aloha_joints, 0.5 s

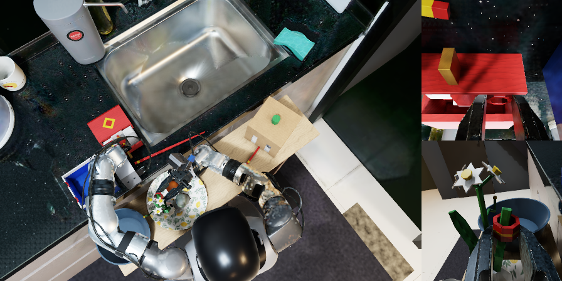R joints -47 -4 43 40 44 -1 76, 203 128 36, -44 90 7, 88 44 -19, 23. L joints -94 62 -91 29 36 -44 -50, 388 228 35, 46 15 -87, -29 96 1, 23. Camera 4 45 1070, 29 -10 -95, -33 -95 0
[-1.636, 1.083, -1.589, 0.506, 0.627, -0.775, -0.872, 0.29, -0.820, -0.062, 0.752, 0.706, 0.767, -0.023, 1.335, 0.30]

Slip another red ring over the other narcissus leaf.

[-1.637, 1.083, -1.589, 0.506, 0.627, -0.778, -0.872, 0.00, -0.812, -0.049, 0.756, 0.752, 0.757, -0.060, 1.354, 0.00]
